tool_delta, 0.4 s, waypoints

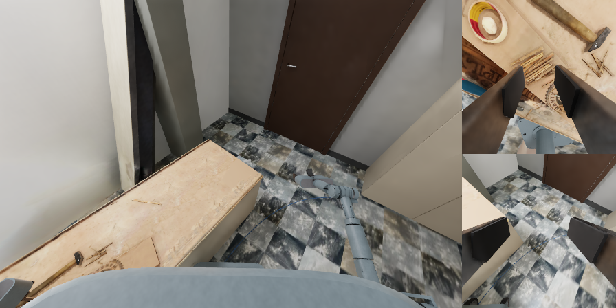R 438 764 558, 5 67 74, 100 -5 -2, 88. L -766 854 -8, -13 99 3, 18 0 98, 42. Base. Camera 1016, 1 72 69, 100 -1 0

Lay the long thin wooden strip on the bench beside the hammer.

R500500500500500500499 L500500500500500500499 B513490500
